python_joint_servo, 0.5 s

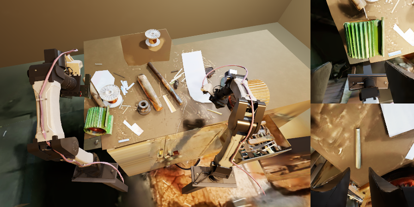R joints -10 115 94 -65 -15 -80, 390 -371 231, 12 24 -96, 94 -34 3, 30. L joints 12 86 111 -88 6 10, 275 358 455, 45 0 -89, 1 -100 1, 87. Camera -149 -11 1064, 54 2 -84, 4 -100 0
right.servo_j([-0.181, 2.007, 1.641, -1.128, -0.259, -1.394])
right.gripper.move(0.030)
left.servo_j([0.208, 1.504, 1.929, -1.534, 0.097, 0.176])
left.gripper.move(0.087)

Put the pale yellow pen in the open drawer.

right.servo_j([-0.180, 2.031, 1.580, -1.051, -0.265, -1.390])
